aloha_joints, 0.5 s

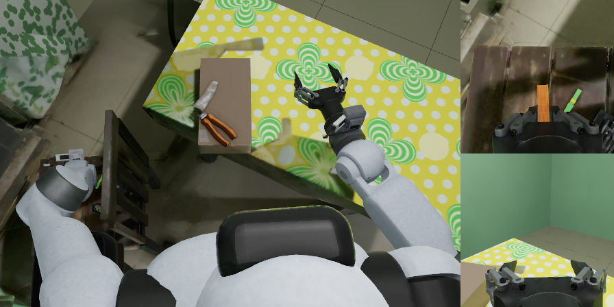R joints -70 50 12 115 39 -13 17, 544 -215 840, 96 15 -26, 15 -99 0, 89. L joints 15 -62 112 -26 -136 13 -6, 424 513 374, 19 26 -95, 11 -96 -24, 18. Camera 33 36 1736, 32 -3 -95, -8 -100 0
[0.265, -1.076, 1.953, -0.450, -2.379, 0.233, -0.106, 0.20, -1.226, 0.866, 0.201, 2.002, 0.686, -0.231, 0.302, 0.99]

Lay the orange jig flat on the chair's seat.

[0.315, -1.115, 1.943, -0.358, -2.392, 0.256, -0.084, 0.35, -1.226, 0.866, 0.201, 2.002, 0.686, -0.231, 0.302, 1.00]
